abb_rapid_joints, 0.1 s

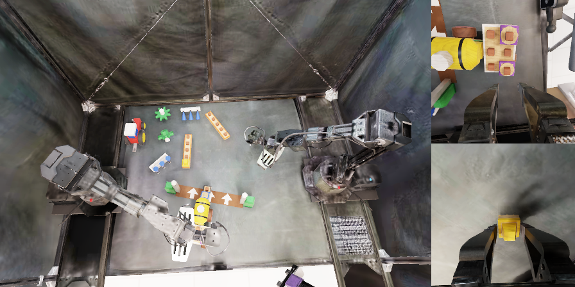R joints -19 -4 48 0 47 26, 87 -232 28, -1 -2 -100, 72 -69 1, 31. L joints -30 13 -2 0 78 -23, -203 112 151, -1 0 -100, -99 14 1, 28. Camera -276 10 1033, 42 -2 -91, -5 -100 0
T_ROB_R: MoveAbsJ [-19.4,-4.5,47.7,-0.1,46.9,25.5], vmax, fine, tool0;
T_ROB_R: g_MoveTo 30.7;
T_ROB_L: MoveAbsJ [-29.6,13.2,-1.7,0.1,78.0,-22.8], vmax, fine, tool0;
T_ROB_L: g_MoveTo 27.8;

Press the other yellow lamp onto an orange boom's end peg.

T_ROB_R: MoveAbsJ [-21.5,-0.6,35.7,-0.2,54.2,26.5], vmax, fine, tool0;
T_ROB_R: g_MoveTo 0.0;
T_ROB_L: g_MoveTo 28.6;
